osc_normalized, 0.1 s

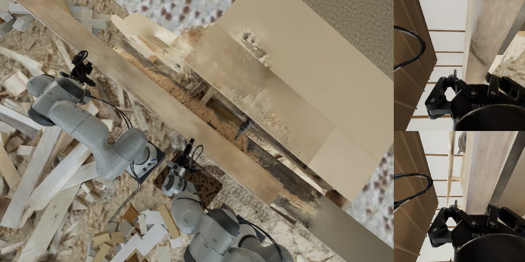R 250 204 47, 98 21 -3, -3 -1 -100, 76. L 249 1092 45, 94 33 -2, -2 -2 -100, 76. Camera 196 127 1094, 11 9 -99, 63 -78 0

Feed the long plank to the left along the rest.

[-0.003, -0.007, -0.015, 0.000, 0.000, 0.000, -0.71, -0.004, -0.006, -0.014, 0.000, 0.000, 0.000, -0.72]
